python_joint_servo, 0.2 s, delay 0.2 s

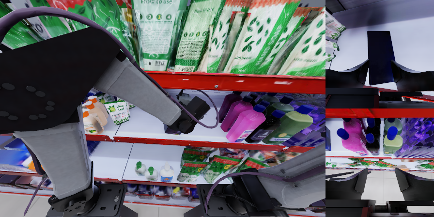R joints -94 94 87 -88 -56 -96, 103 -513 213, 83 0 -56, -1 -100 -1, 87. L joints -61 107 59 -1 -55 -30, 312 -59 69, 90 8 -43, -1 -98 -20, 71. Camera -55 4 417, 79 -1 -61, 0 -100 1
right.servo_j([-1.636, 1.645, 1.521, -1.534, -0.973, -1.672])
right.gripper.move(0.087)
left.servo_j([-1.056, 1.874, 1.030, -0.011, -0.964, -0.531])
left.gripper.move(0.071)

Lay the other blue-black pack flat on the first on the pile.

left.servo_j([-1.100, 2.026, 1.240, -0.429, -1.022, -0.389])
left.gripper.move(0.062)
